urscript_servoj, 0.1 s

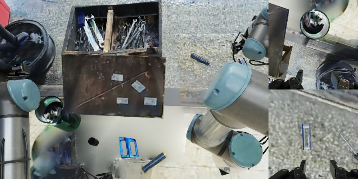R joints 43 -89 125 -131 -84 -44, 421 -533 106, 13 0 -99, 4 100 0, 52. L joints 81 -107 100 -103 -88 -5, 463 376 408, 34 -2 -94, 7 100 0, 61. Camera 4 -7 1064, 38 1 -93, -28 -95 -13
servoj([0.7510, -1.5494, 2.1788, -2.2931, -1.4746, -0.7756]) # right
rq_move(103) # right
servoj([1.4135, -1.8731, 1.7440, -1.7890, -1.5408, -0.0814]) # left
rq_move(76) # left

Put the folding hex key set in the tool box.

servoj([0.6169, -1.5421, 2.3048, -2.4186, -1.4664, -0.9176]) # right
rq_move(104) # right
rq_move(74) # left
